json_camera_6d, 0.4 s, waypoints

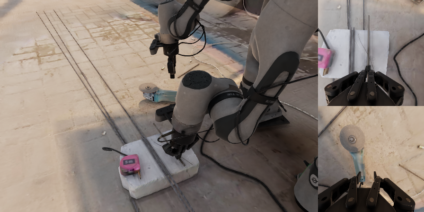R 71 -162 1243, 10 81 58, 16 -59 79, 47. L 66 171 851, -8 67 74, 89 -29 36, 7. Camera 742, 0 -80 -60
{"right": {"position": [0.071, -0.162, 1.243], "rotation": [-0.981, -0.010, 0.192, 0.161, -0.588, 0.793], "gripper": 0.047}, "left": {"position": [0.066, 0.171, 0.851], "rotation": [-0.449, -0.684, 0.575, 0.890, -0.285, 0.356], "gripper": 0.007}}

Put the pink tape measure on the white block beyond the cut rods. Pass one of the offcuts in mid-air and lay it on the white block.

{"right": {"position": [0.124, -0.206, 1.359], "rotation": [-0.861, 0.327, -0.390, -0.508, -0.515, 0.690], "gripper": 0.047}, "left": {"position": [0.076, 0.182, 0.848], "rotation": [-0.428, -0.689, 0.585, 0.900, -0.265, 0.347], "gripper": 0.000}}
